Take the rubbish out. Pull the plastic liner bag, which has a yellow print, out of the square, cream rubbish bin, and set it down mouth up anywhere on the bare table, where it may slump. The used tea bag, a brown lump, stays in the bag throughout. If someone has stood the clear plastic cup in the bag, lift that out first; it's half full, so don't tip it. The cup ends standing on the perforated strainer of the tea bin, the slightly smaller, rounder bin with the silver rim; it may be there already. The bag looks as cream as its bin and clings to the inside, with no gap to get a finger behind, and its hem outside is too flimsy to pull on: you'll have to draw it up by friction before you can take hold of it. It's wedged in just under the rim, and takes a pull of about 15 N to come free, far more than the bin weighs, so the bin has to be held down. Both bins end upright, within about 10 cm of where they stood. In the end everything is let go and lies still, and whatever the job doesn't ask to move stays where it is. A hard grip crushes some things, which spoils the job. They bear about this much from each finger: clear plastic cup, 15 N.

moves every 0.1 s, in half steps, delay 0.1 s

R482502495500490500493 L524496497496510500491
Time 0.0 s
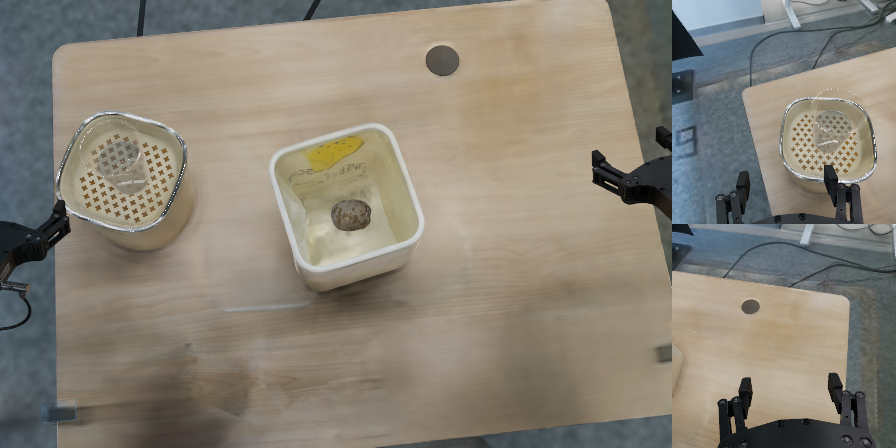C574 R578714335472558576594499535071e584705212 L416713320511558581599502486071e435707200

R467504490500480500494 L549492493492518500491
R455508485500472500487 L565488492492526500484
R451510483498470500490 L573490492492528500488
R463510486498478500494 L552494495492520500493
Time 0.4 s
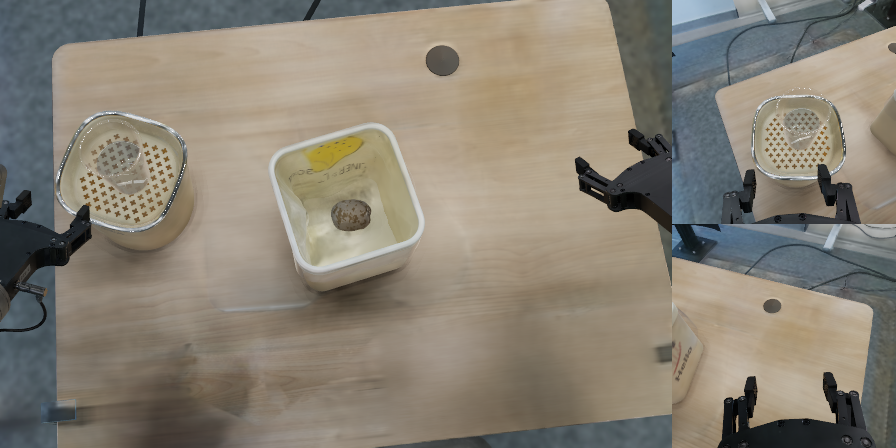C574 R570714333460558571587499549060e588704212 L426712318522562575596500472057e430705201

R463508488500478500491 L554498495492522500491
R455510483500472500492 L567500492492526500492
R465508488498478500494 L555502493492522500495
R463506488498478500492 L555504493492522500494
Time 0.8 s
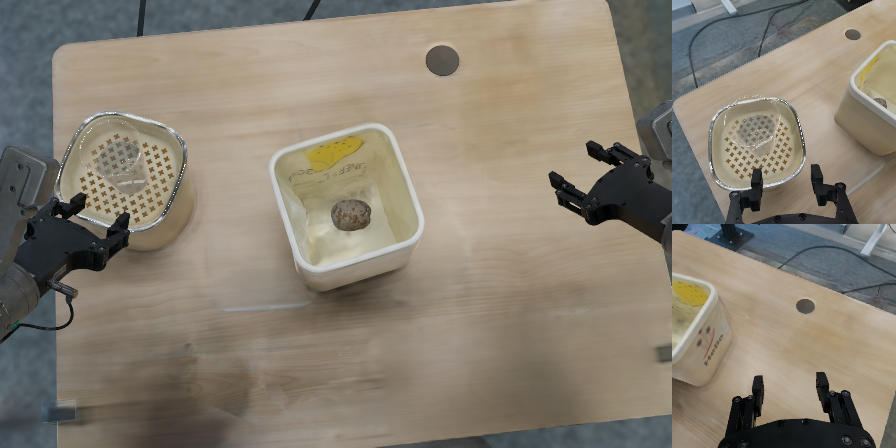C574 R562716330449558563577499563049e592702212 L438712317534566567590497457046e424702203

R453504487500472500493 L565506492490526499495
R463504490500478500495 L553504493492520500500
R465504490500478500493e537482514 L553506493492520500495
R455506485500472502493e545476521 L567510490490526499500e460474530
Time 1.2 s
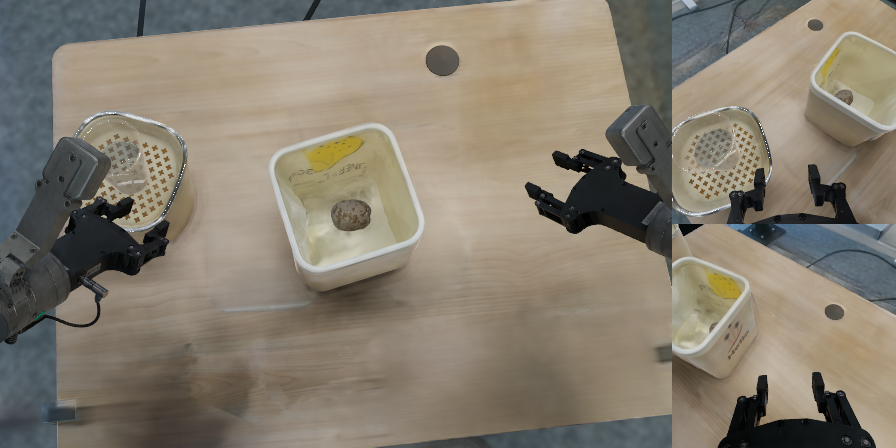C574 R554716328439558553565500576041e596700215 L450713315544570556582494443041e419700207

R467508488500478498500 L553508493492522500500e460474526
R463506488500478500494 L546510495492520502500
R455506485500472500495 L563512492490526501500
R465504490500478500500e532476530 L553508493492522500500
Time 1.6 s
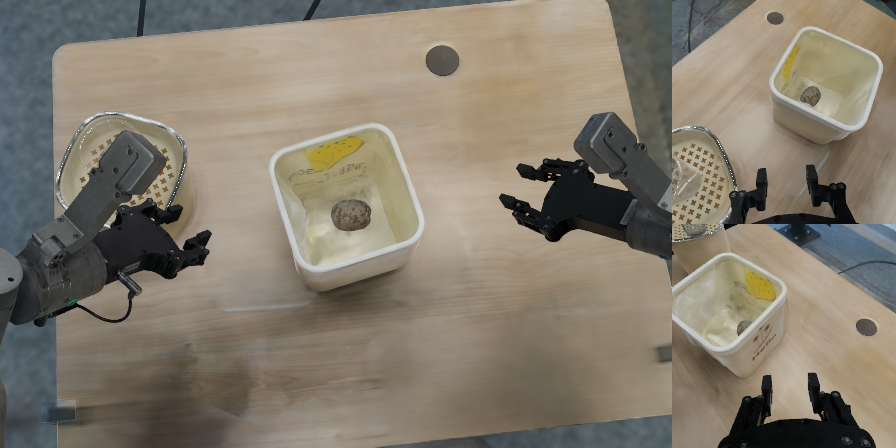C574 R546718325430558542551500586032e602697219 L462715313553573543571489431038e413696213

R463504490500478500495e536472532 L550508495494522500500e478476537
R459510485500472498495 L563512492492526500500e477470547
R465504490500476500500 L547512493492520502500
R464502492500478500500e518478539 L550512495492520502500
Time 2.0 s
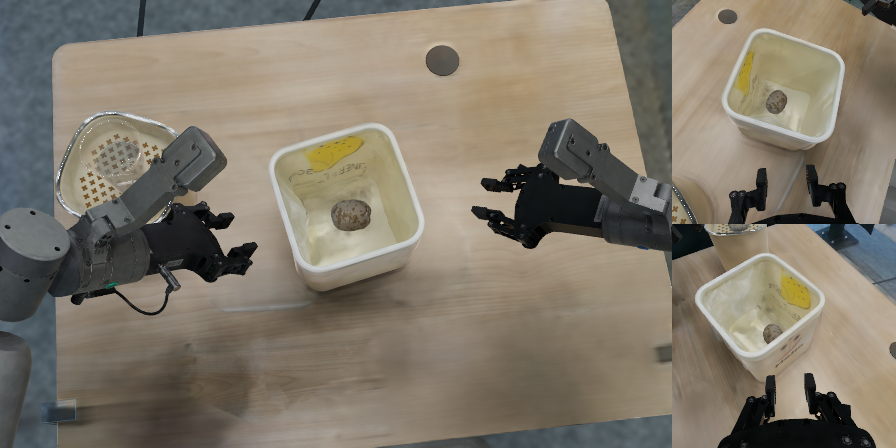C574 R537719322423558528535500594027e607693226 L474717311560575529559484421038e410691222

R457504487500472500500e521472547 L565514492492526500500
R467508490500478498500 L555510493494522500500e495474548
R465504490500478500495 L552512495492522500500e495470552
R457504485500472500495e501480550 L557516493492526502500
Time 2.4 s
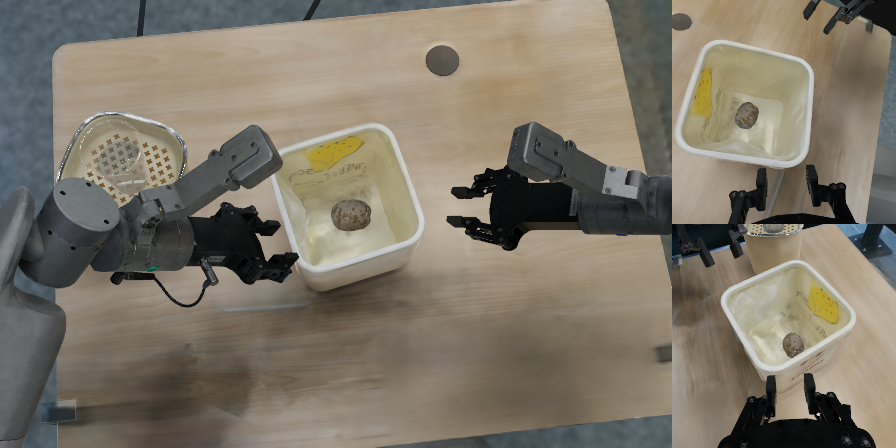C574 R530720319420558515518500598025e609689234 L485720310564575515546479414038e411688231

R460502492500478500500e507474547 L555512493492522500500
R462506492500476498500 L550510495494518500500
R453506485500470500500 L550512495494520500500e511472551
R464500492502478500500 L536506496496514500500e500468540
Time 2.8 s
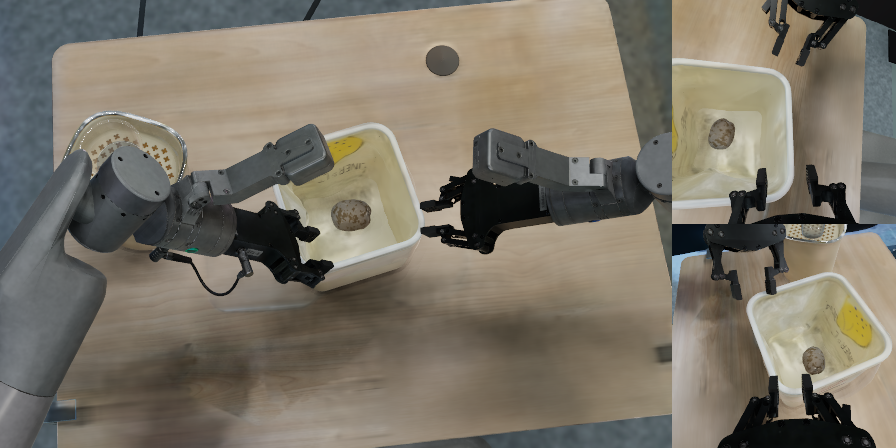C574 R521721316418558499499501600022e608686243 L496723308566576501532473409038e413685240

R470500494502482500500e500476540 L506504504
R468504492500480500500e499470544
R474506494500482498500
R474500494500486500500 Le488480507
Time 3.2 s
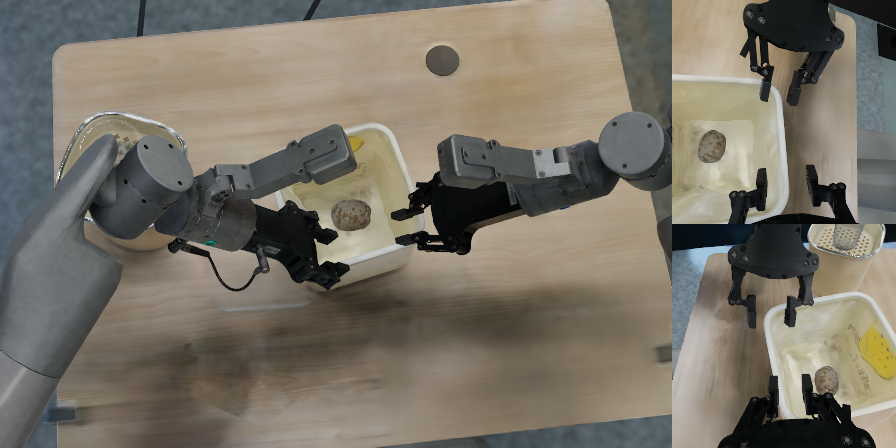C574 R515722314419557487485500599022e606683251 L499723308565576497528473408038e413681244

R484500497500492500500 Le483478509
R488500497500494500500e509474523 L494502502
R488502495500492500500e510468527
R492504498502492496500
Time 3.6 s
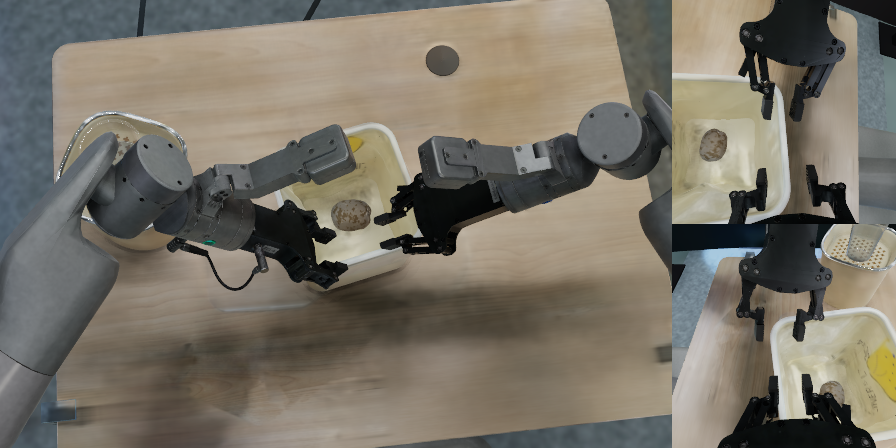C574 R511722313420557482478501598022e604681255 L498724308565576497528473408038e412679245

R488502499502492498500
R486500497500492500500 Le488480507
R486500497500492500500e501476524 Le488480507
R492500498e509470523 L496500502
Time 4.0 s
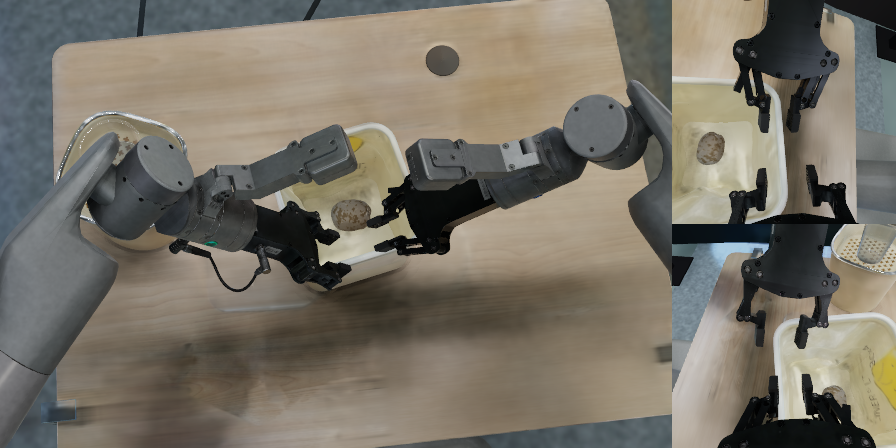C574 R508722312421557477473500596022e604679259 L499723308565576497528472408038e411678245

R502502502
hold
hold
hold
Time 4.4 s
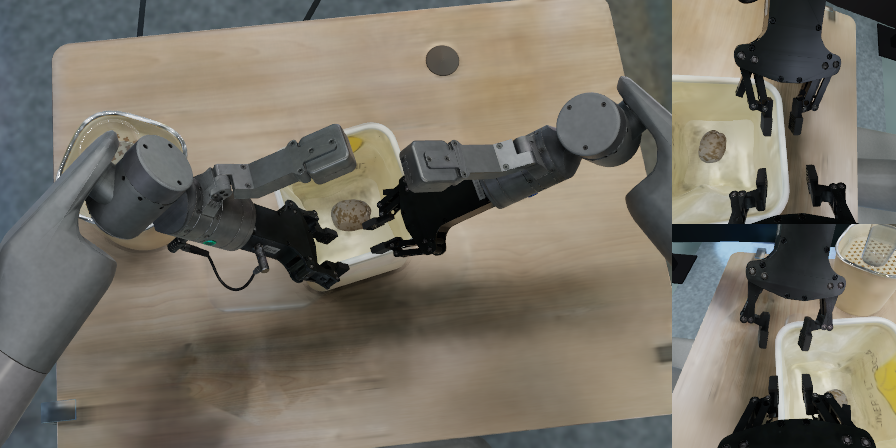C574 R508723312422558477471500596022e605676261 L499723308565576497528473408038e410677246

hold
hold
hold
R496512502500498502500 L508520495500498500500
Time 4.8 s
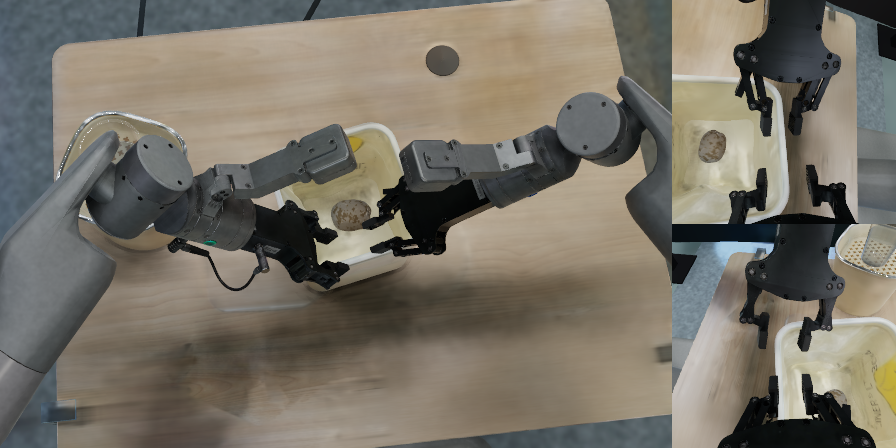C574 R508722312422558477471500596022e604676261 L499723308565576497528473408038e410677246

R492522502500496500500 L515538491500494500500
R494518498 L515528489
R496514498e501484512 L512524493
R498518498e503482514 L510528499
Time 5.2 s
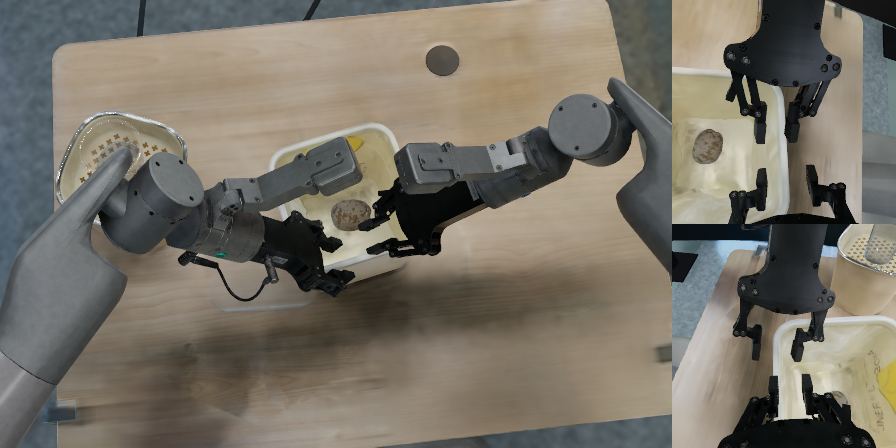C574 R506725312422557475470500595022e603676262 L501729307565576499531473409038e411680244

R504520500 L508530498
R504514500 L508526498
R504512500 L508522498
R502510498e503488508 L506520498
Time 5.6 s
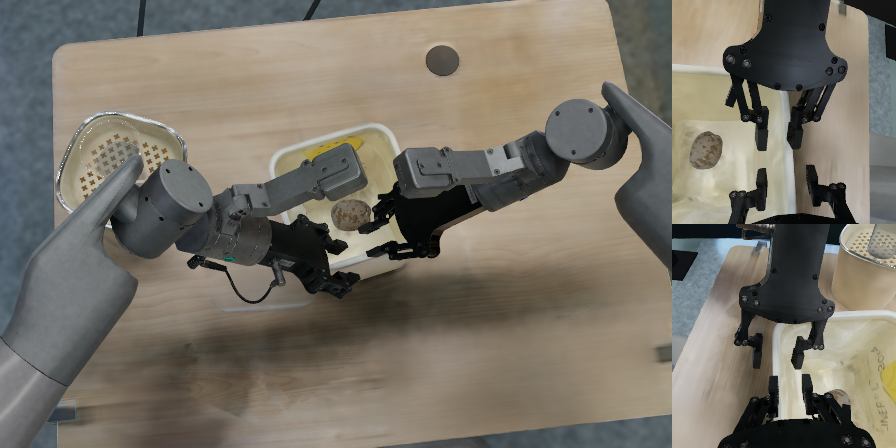C574 R507728312422558475470500595022e603674264 L502733307565576499531473409038e413682244

R502512496e503484508 L504518498
R508512498 L504512498
R510516499 L502506498
R512520497
